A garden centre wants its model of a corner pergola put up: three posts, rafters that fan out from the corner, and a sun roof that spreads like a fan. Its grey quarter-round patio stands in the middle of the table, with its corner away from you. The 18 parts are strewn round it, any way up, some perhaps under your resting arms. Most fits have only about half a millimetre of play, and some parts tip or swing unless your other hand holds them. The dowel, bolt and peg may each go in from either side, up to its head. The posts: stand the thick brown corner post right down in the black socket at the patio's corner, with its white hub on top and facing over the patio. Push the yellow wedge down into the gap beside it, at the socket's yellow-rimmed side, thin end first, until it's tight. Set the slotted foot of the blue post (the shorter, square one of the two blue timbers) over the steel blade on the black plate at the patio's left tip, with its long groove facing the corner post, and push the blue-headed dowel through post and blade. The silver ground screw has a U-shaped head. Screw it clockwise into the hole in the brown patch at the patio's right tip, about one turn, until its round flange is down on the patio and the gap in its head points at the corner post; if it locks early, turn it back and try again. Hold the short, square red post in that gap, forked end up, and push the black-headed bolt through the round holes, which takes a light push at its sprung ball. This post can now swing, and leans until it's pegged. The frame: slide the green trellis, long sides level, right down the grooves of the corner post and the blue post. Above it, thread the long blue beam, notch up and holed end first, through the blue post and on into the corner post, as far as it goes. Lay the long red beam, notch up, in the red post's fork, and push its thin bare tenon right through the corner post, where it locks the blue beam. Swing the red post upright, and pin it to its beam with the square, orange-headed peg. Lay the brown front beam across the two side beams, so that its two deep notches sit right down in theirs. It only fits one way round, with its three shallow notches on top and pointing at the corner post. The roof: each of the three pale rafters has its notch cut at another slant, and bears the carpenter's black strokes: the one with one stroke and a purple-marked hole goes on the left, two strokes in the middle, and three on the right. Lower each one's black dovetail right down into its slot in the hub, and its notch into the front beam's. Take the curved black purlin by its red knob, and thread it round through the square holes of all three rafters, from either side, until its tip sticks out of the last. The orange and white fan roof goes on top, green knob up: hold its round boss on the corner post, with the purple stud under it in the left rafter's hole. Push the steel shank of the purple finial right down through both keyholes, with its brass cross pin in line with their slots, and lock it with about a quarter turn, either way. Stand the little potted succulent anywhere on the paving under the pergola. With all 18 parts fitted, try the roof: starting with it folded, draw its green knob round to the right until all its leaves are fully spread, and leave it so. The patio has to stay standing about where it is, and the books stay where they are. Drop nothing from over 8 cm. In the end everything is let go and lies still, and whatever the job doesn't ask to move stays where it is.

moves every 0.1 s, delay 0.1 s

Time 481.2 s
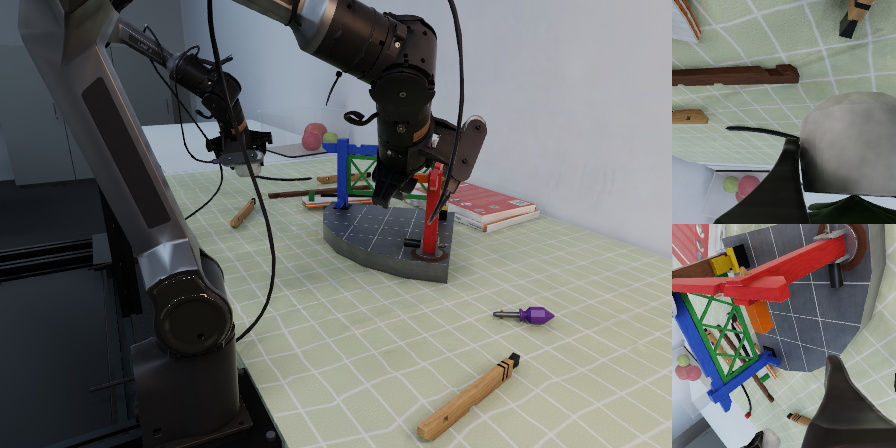C520 R524543405511569572459569441029 L446560511508577563401513498062

L516470473500522494490
L516470473500522493490
L516470473500522493490
L517471472500523493490
